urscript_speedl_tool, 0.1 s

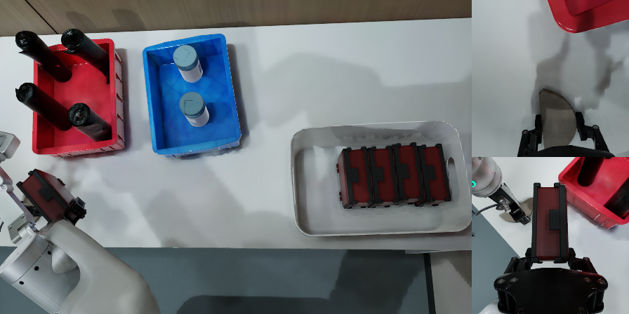R -372 711 83, -38 85 37, 70 0 71, 46. L -518 846 118, 3 99 15, 98 0 -20, 45. Camera 861, -9 96 25, 100 9 0

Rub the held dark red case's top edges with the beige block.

speedl(in_tool([-0.004, 0.031, -0.036, -0.24, 0.09, -0.25]), a=5) # right
rq_move(255) # right
speedl(in_tool([-0.001, 0.002, -0.061, 0.00, 0.00, 0.00]), a=5) # left
rq_move(106) # left
